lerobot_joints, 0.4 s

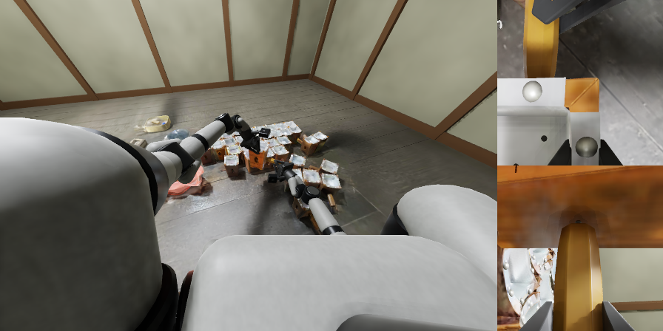R joints 12 13 -6 -97 -79 -23 2, 587 -84 240, 87 48 -9, 13 -7 99, 22. L joints -46 13 -35 -61 -16 -4 -83, 598 13 308, -15 -50 -85, -92 38 -6, 11. Torso joints 48. Base. Camera 66 59 767, 69 0 -72, 0 -100 0
{"right_j1.pos": 11.8, "right_j2.pos": 13.2, "right_j3.pos": -6.4, "right_j4.pos": -97.0, "right_j5.pos": -78.6, "right_j6.pos": -23.1, "right_j7.pos": 1.9, "right_grip.pos": 25, "left_j1.pos": -46.0, "left_j2.pos": 13.3, "left_j3.pos": -34.7, "left_j4.pos": -60.9, "left_j5.pos": -15.6, "left_j6.pos": -4.2, "left_j7.pos": -83.1, "left_grip.pos": 12, "t1.pos": 47.9, "forward.pos": 0.0, "left.pos": 0.0, "turn_left.pos": 0.0}

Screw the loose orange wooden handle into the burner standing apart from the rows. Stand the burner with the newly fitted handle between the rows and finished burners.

{"right_j1.pos": 14.2, "right_j2.pos": 11.3, "right_j3.pos": -3.5, "right_j4.pos": -104.0, "right_j5.pos": -64.5, "right_j6.pos": -22.1, "right_j7.pos": -20.6, "right_grip.pos": 0, "left_j1.pos": -46.0, "left_j2.pos": 12.5, "left_j3.pos": -34.2, "left_j4.pos": -60.1, "left_j5.pos": -15.7, "left_j6.pos": -5.1, "left_j7.pos": -83.5, "left_grip.pos": 0, "t1.pos": 47.9, "forward.pos": -0.3, "left.pos": 0.1, "turn_left.pos": 0.0}
